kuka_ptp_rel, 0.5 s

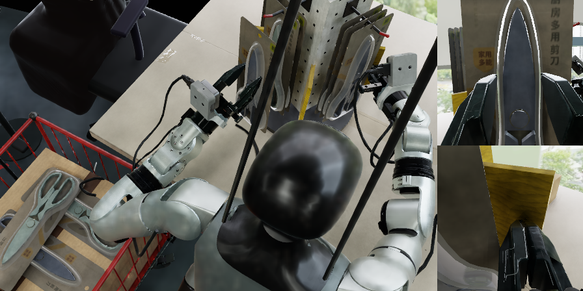R joints -73 -18 21 41 34 23 22, 475 13 165, 70 69 -18, 70 -71 -4, 0. L joints 16 48 14 -38 -51 -15 -1, 268 190 246, 85 -30 44, -32 -95 -1, 37. Camera -213 -34 870, 44 27 -86, 52 -86 0

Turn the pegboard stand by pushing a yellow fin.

R: PTP_REL {A1 8.52, A2 -10.04, A3 -2.03, A4 -13.67, A5 2.72, A6 4.30, A7 3.50}
L: PTP_REL {A1 0.05, A2 0.05, A3 -0.04, A4 0.03, A5 -0.07, A6 -0.19, A7 -0.02}
L: GRIP(0.0)
